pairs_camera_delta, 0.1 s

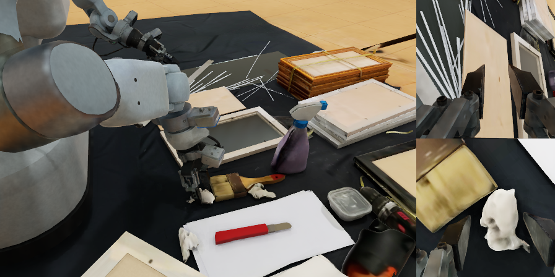R -11 141 821, 24 83 50, -32 55 -77, 55. L -117 -276 1207, 86 49 13, 29 -25 -92, 23. Camera 610, 0 -81 -59

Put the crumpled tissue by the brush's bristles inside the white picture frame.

R: position x=-1 y=+2 z=+0 rotation rx=-0.2 ry=-0.3 rz=+0.0 grip=+1 | L: position x=+0 y=+0 z=+0 grip=+1
